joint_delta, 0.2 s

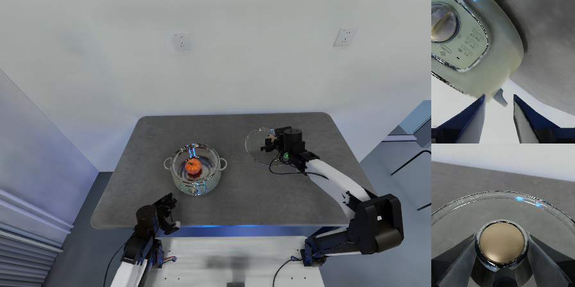R joints 16 80 58 -5 2 1, 435 -201 220, 85 19 -49, 21 -98 0, 46. L joints -13 1 7 -28 -4 138, 216 267 117, 90 -12 -41, -16 79 -59, 25. Camera -124 41 838, 66 2 -75, -1 -100 -3

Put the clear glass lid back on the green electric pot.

R582516529513522509454 L735600482639774504501
